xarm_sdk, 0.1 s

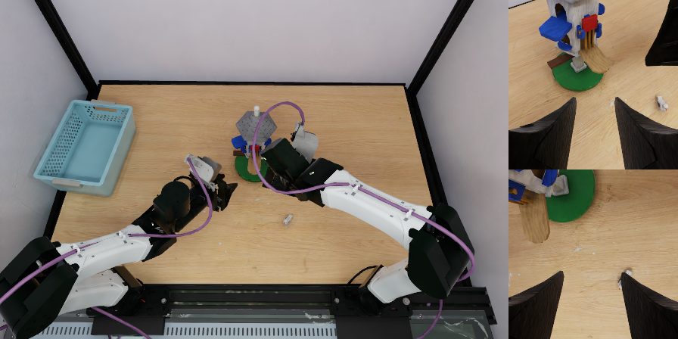R 281 -81 146, 64 5 -77, -18 -96 -22, 61. L 273 61 166, 77 -62 -16, -62 -78 7, 41. Camera -152 0 963, 50 -1 -87, 0 -100 1
right.set_servo_cartesian([281.2, -80.9, 146.1, -164.2, -37.0, -20.5])
right.set_gripper_position(583)
left.set_servo_cartesian([273.0, 61.3, 165.7, 156.4, -79.6, -15.0])
left.set_gripper_position(390)

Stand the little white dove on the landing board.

right.set_servo_cartesian([262.5, -93.3, 115.5, -169.6, -22.3, -25.8])
right.set_gripper_position(611)
left.set_servo_cartesian([273.1, 62.4, 164.6, 180.4, -80.5, -38.6])
left.set_gripper_position(377)
